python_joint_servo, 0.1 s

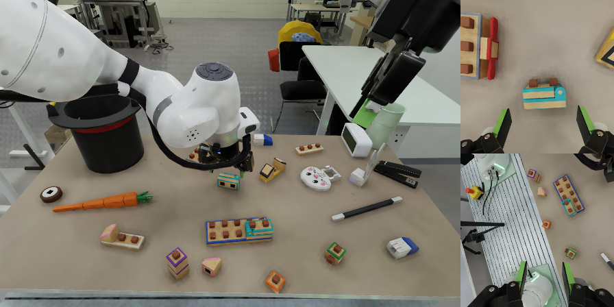R joints 36 -38 -12 -126 19 89 -37, 277 -198 365, -20 39 -90, 88 -33 -33, 46. L joints -13 13 -28 -122 22 145 -39, 480 6 59, 25 -7 -97, -26 -97 0, 82. Camera -64 7 562, 78 -1 -62, -1 -100 1
right.servo_j([0.623, -0.664, -0.207, -2.206, 0.328, 1.546, -0.647])
right.gripper.move(0.046)
left.servo_j([-0.231, 0.226, -0.486, -2.123, 0.390, 2.530, -0.672])
left.gripper.move(0.082)

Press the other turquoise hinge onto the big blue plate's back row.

right.servo_j([0.657, -0.567, -0.267, -2.139, 0.353, 1.563, -0.762])
left.servo_j([-0.231, 0.225, -0.486, -2.123, 0.390, 2.529, -0.672])
